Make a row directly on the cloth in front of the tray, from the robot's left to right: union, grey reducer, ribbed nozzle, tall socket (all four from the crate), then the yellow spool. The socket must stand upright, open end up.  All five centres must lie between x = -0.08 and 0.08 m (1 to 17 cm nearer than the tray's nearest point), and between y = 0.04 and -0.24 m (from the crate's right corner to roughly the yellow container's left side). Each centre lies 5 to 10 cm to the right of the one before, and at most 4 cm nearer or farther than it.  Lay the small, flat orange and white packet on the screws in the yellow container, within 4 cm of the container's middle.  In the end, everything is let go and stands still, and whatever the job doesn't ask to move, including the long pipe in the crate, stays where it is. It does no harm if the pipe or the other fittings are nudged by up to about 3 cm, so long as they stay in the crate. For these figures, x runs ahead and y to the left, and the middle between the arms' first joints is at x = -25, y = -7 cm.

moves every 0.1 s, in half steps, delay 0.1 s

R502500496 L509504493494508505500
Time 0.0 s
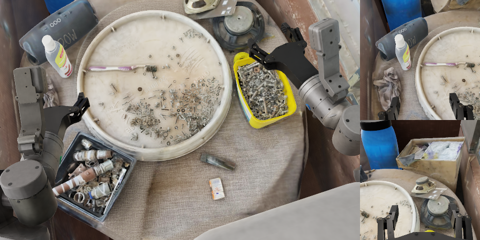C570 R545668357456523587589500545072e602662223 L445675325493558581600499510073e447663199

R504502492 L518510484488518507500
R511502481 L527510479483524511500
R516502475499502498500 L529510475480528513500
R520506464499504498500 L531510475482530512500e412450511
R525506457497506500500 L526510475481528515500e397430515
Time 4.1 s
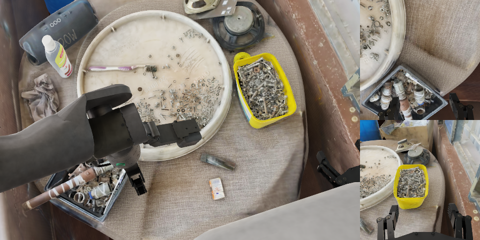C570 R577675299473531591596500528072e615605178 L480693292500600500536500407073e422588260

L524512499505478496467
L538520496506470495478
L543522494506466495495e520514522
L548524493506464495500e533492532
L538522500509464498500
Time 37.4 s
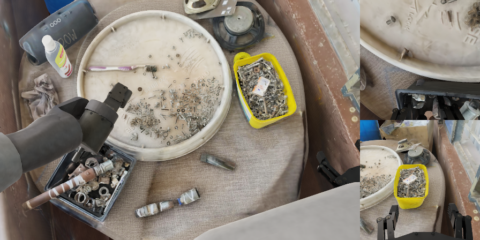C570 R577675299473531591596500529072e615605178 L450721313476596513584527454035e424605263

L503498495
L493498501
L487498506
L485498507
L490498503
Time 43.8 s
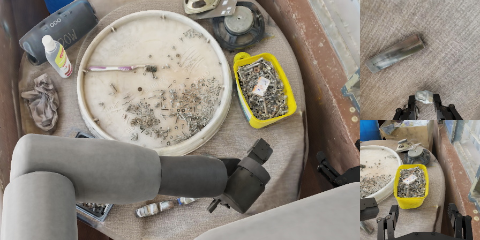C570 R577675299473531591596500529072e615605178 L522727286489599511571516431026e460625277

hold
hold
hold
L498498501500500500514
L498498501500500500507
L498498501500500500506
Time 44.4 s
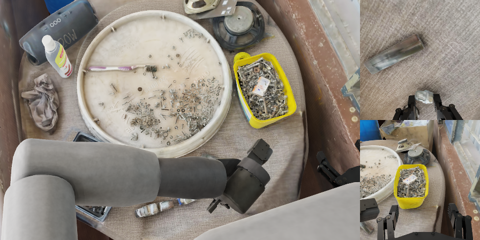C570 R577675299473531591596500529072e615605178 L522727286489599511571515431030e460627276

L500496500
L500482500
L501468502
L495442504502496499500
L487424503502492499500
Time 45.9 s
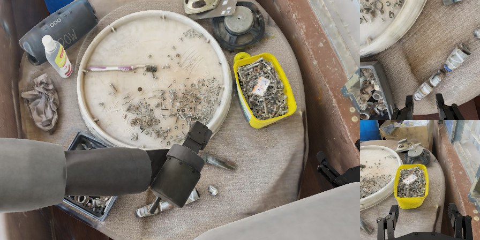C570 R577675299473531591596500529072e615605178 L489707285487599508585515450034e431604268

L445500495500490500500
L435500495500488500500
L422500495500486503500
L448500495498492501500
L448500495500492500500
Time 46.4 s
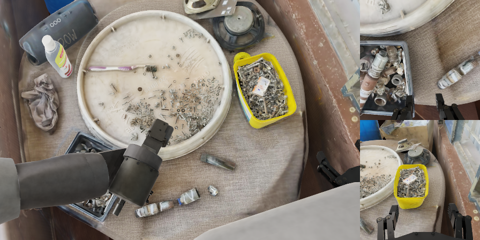C570 R577675299473531591596500529072e615605178 L475707284486599507589516457034e421600260

L435498495500490500500
L424500494500486500500
L446500497500490500500
L448502495500492500500
L445504498500492500500
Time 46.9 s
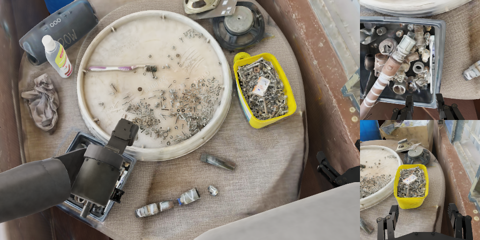C570 R577675299473531591596500529072e615605178 L461707283486599506592515464034e413598249

L443506496498490501500
L455506498500490500500e481510464
L463504499501492502500e484512467
L478504497
L486508501
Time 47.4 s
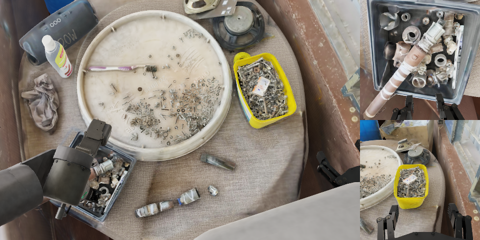C570 R577675299473531591596500529072e615605178 L449708282485599505594516471034e408599240

L487512500
L488514497500498500500
L488512497
L488512497500496500500
L486512498
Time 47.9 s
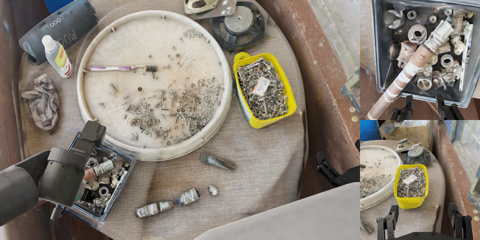C570 R577675299473531591596500529072e615605178 L447711283485599505595516471034e408600239

L490512497
L494506499
hold
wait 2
L501510502
L504520502
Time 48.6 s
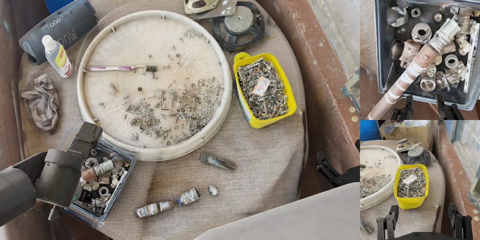C570 R577675299473531591596500529072e615605178 L446713283485599505595516473034e408601239

L506528501
L504532499
L502530499
L500526497
L502518499
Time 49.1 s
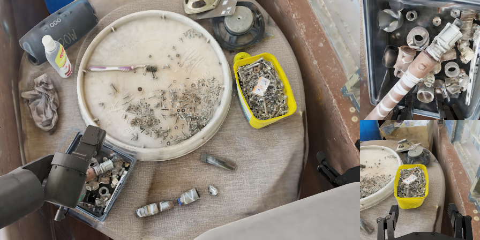C570 R577675299473531591596500529072e615605178 L446719283485599505595516473034e409604241

L502516499
L500510500
L500506500
L502502499499500498466
L502502499499500498466
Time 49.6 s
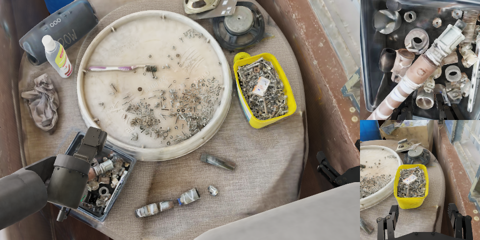C570 R577675299473531591596500529072e615605178 L446722283485599505595515473025e410605242

L499500498500500500476
L499500498500500500476
L499500498498500501476
L500488500
L500474500
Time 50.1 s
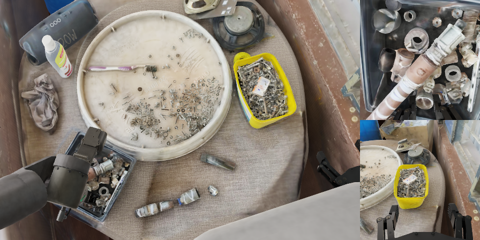C570 R577675299473531591596500529072e615605178 L446721283485599504595516473025e410605242

L503450500e487486474
L505432503502502499490e484480467
L540428509503512498490
L570428514503518500490
L584454513502520499490
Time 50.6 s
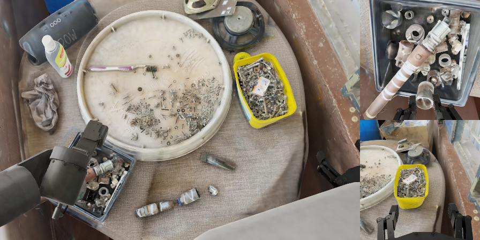C570 R577675299473531591596500529072e615605178 L450708282485599504594516469025e408601240

L578480515502518499490
L576492509502516499490
L549494504502510499490
L549498504500510500490
L563500506500512500490
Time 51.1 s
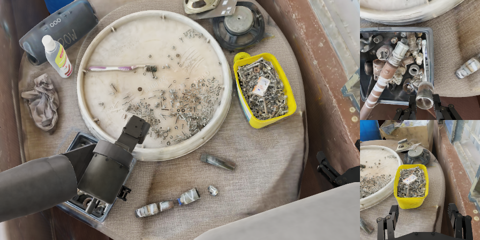C570 R577675299473531591596500529072e615605178 L467704285486599507589516457025e415600251

L579498509500514500490
L546498507500508500490
L547500508502510499490
L560500508502512499490
L577498508499514498490e562490558
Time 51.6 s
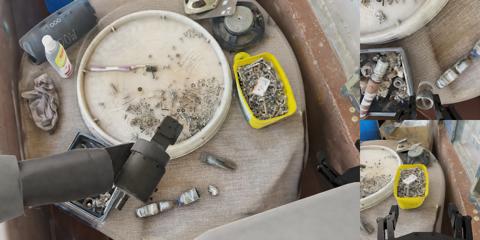C570 R577675299473531591596500529072e615605178 L483704286487599508584516447025e425602263

L548498506500508500490e545482541
L544498511503510500490
L559500510501512502490
L576500509500514500490
L548500506500508500490
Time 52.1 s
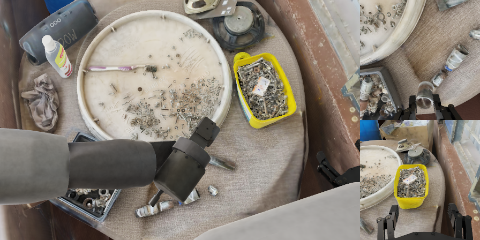C570 R577675299473531591596500529072e615605178 L498704288487599510578516439025e438601273

L547498504500508500490e545488525
L562498507500512500490e560488531
L576498512502516499490
L546498507502510499490
L548500503500508500490
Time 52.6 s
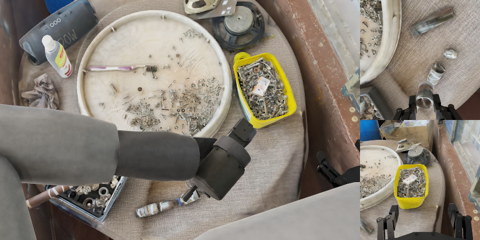C570 R577675299473531591596500529072e615605178 L512704289489599511572516432025e451601280

L562502507500512500490
L577502508499514498490
L548500506500508500490
L547512504500508500490
L558526505500512500490e544548501
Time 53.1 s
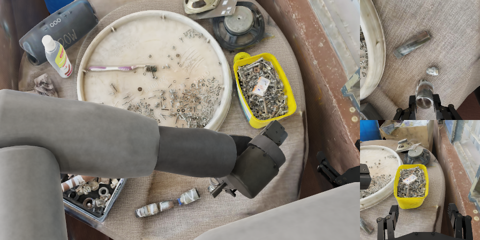C570 R577675299473531591596500529072e615605178 L525705291489599512566516426025e462605282

L568532502499514498490e550560499
L544520498499508498490
L524526499499506498490
L517536502500508500490
L515542496498508501490e511548488
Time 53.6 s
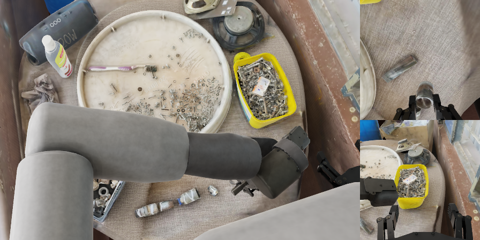C570 R577675299473531591596500529072e615605178 L535712292491599513559516420025e470614282

L513534497498506501490e508548488
L512528496497504500490
L509514498
L506510498
L503512500
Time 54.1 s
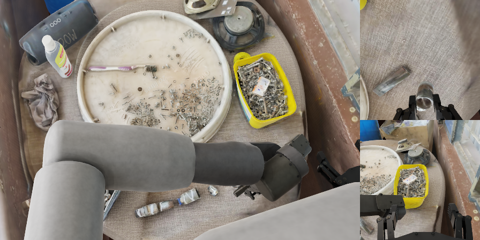C570 R577675299473531591596500529072e615605178 L536718291491599513555516418025e472621280

L502514499
L502514499
L502516499
L503512498
L503508498
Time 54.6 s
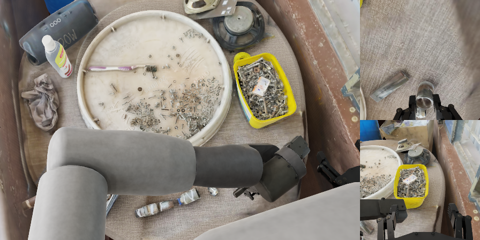C570 R577675299473531591596500529072e615605178 L537722292491599513555516418025e472624279

hold
hold
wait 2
L500498500500500500514
L500498500500500500511
L500498500500500500509
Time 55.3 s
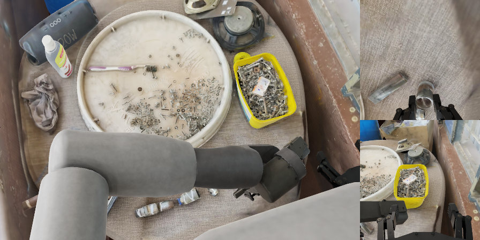C570 R577675299473531591596500529072e615605178 L537722291491599513555516418029e472625278

L500496500
L500484500
L500472500
L497450502500502497538
L494434505501504494538
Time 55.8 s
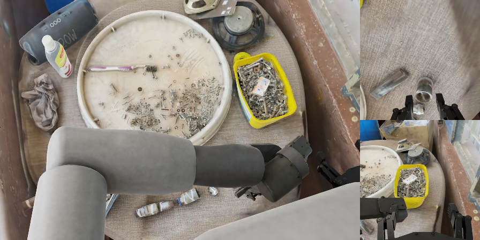C570 R577675299473531591596500529072e615605178 L537718291491599512555515418040e470623279

L472438512503510490527
L451450516503514488508
L442458513502512486500e406458490
R495502507500502500486 L439468513502512486500e407460482
R493504513500502500486 L430476517503512488500
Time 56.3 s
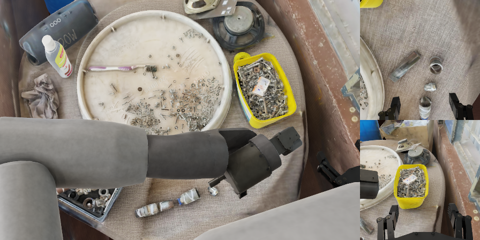C570 R577675299473531591596500528070e615606178 L528706294503599514548511413072e454614279

R491504517501500502490 L426482513500512487500
R495502509 L457488506498506491500e447464481
R489508521498502501500 L455490508498506491500e455446482
R481512538 L441486516503512488500
R476508550500504500500 L421484516503510488500
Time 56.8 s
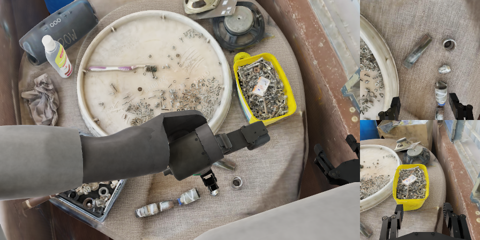C570 R574677305474532591596500527059e615613180 L513701298516598514539506408072e435604271

R484504531 L452490507499506493500
R479506537e506550523 L456490509499506493500e470452475
R474516554497504500500e505572535 L447488514501510489500e461448464
R464512567 L424484520503510490500
R473504547 L449490510501506492500
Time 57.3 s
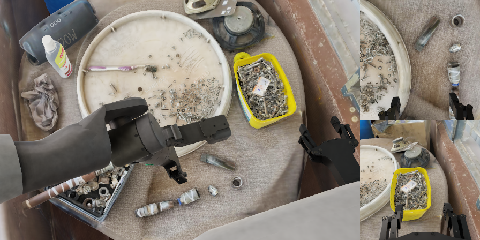C570 R568681317477534591597500524059e614628186 L499698301527596512531503405072e423594261

R476508547500504500500 L452490510501506492500
R473516557497506500500 L446488512501510489500
R465512569498504501500 L431486519501510489500
R474506548e493552546 L450490514501506492500
R474506548500502500500e493548549 L457492514501504494500e478506466
